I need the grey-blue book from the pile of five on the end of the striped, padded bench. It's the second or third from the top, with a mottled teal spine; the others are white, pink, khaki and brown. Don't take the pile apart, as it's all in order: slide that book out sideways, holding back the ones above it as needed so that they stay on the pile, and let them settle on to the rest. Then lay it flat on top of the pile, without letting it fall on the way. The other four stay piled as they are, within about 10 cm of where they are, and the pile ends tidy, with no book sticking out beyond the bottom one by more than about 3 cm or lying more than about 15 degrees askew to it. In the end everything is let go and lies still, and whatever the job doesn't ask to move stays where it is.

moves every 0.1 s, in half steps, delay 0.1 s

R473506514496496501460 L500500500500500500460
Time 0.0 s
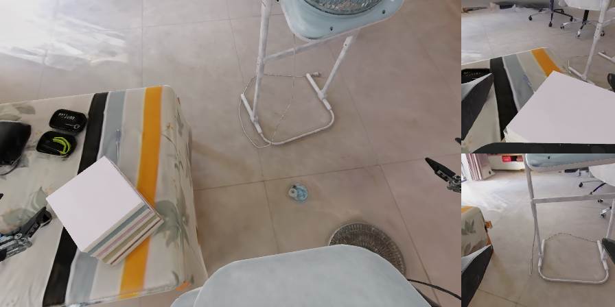C565 R616629317451527583586503551102e627647178 L394628286524525594597500475102e422644146

R449514528491494505460 L500500500500500500460
R454512523493494503462e520456501 L500500500500500500460e505458483
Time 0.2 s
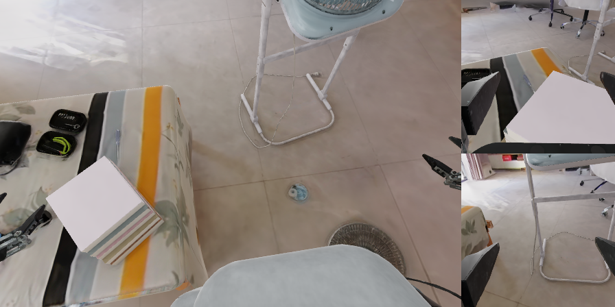C565 R611630320449529581585506552073e629645178 L394628286524525594597500475072e422642146

R454512521493494503480e523440498 L500500500500500500460e506446479
R447522528488494502492 L496508497498498500460
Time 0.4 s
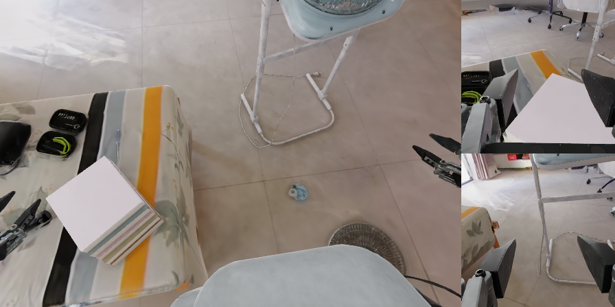C565 R608630322447529580585508553055e631641180 L394628286524526594597500475047e422640145

R434520532487492504500 L498498500500500500460
R434520532489492504500e536450530 L500498502500500500468e502458486
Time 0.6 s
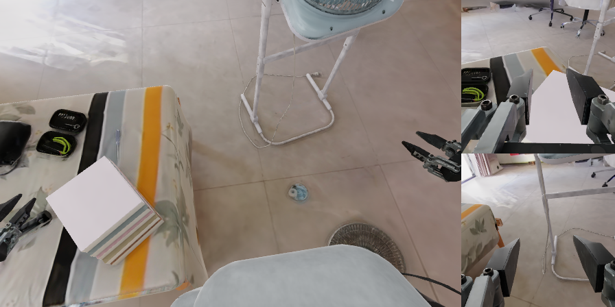C565 R601632326445532577583512554054e635637182 L394628286524526594597500475018e422637144

R434518530489492504500e538436531 L502498502500500500482e505448485
R437524528487492504500
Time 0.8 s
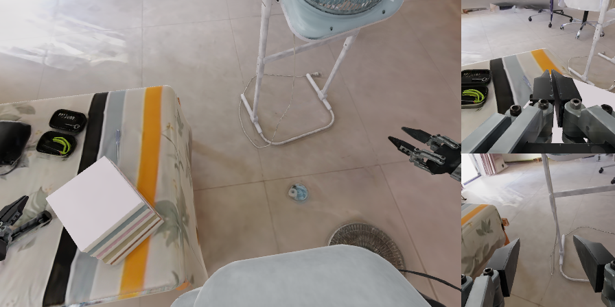C565 R595634329442534574581516556054e638632186 L394628286524526594597500475000e422635143

R435520528487490504500 L497520491497504508500
R433522525487490504500e535450548 L496540485494508513500
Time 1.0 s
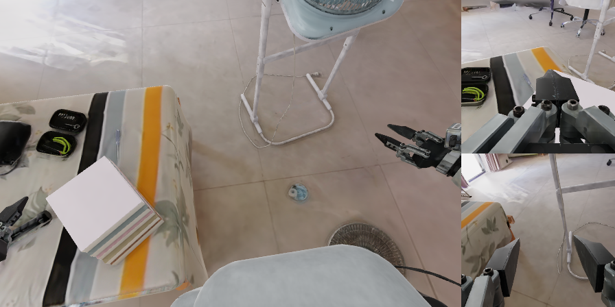C565 R588635332439536571579520558054e642628190 L394630286525527593596503473000e422633143

R433520523489492504500e531442548 L491550482492506513500e506466489
R434524517487492504500 L491556478491508515500e506466491
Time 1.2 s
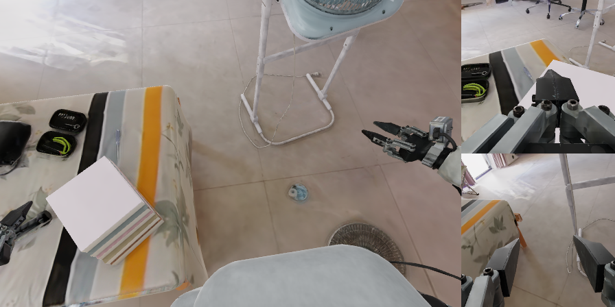C565 R581637335437537568577524559054e646624196 L394635284526531592595507471000e423632142

R431522515487492504500 L492564476491510517500
R431522513487492504500e523464559 L490564476491508517500
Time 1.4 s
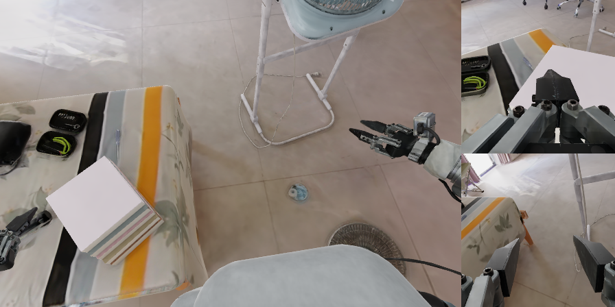C565 R575639337434539565575527560054e648620202 L393641282527536589593513467000e423630142

R430520509487490504500e521460558 L492562476489508516500
R430522507487490504500 L494562475489510518500
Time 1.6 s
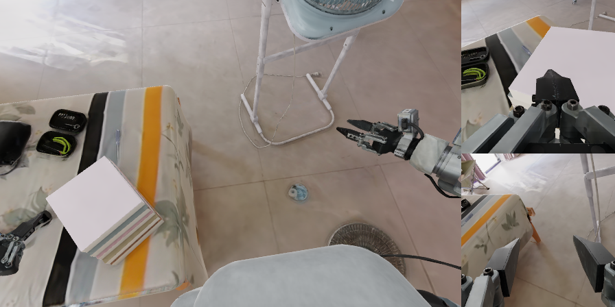C565 R567641338431541560573532561054e651617208 L392648279527541587591518464000e423629141

R430520507489492504500 L494562475489510518500
R431520503489492504500 L494560477489510516500
